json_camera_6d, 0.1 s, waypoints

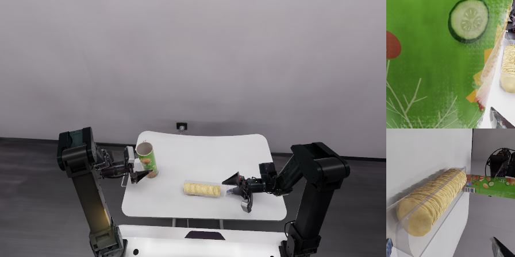R 148 253 853, -94 16 31, -34 -63 -70, 86. L -205 154 894, 93 -14 33, 33 72 -61, 87. Camera 886, 2 -64 -77
{"right": {"position": [0.148, 0.253, 0.853], "rotation": [-0.084, 0.764, -0.640, -0.343, -0.625, -0.701], "gripper": 0.086}, "left": {"position": [-0.205, 0.154, 0.894], "rotation": [0.157, -0.677, -0.719, 0.326, 0.723, -0.609], "gripper": 0.087}}

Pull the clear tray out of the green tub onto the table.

{"right": {"position": [0.165, 0.255, 0.853], "rotation": [-0.089, 0.759, -0.645, -0.348, -0.631, -0.694], "gripper": 0.088}, "left": {"position": [-0.228, 0.157, 0.885], "rotation": [0.154, -0.672, -0.724, 0.325, 0.726, -0.606], "gripper": 0.088}}
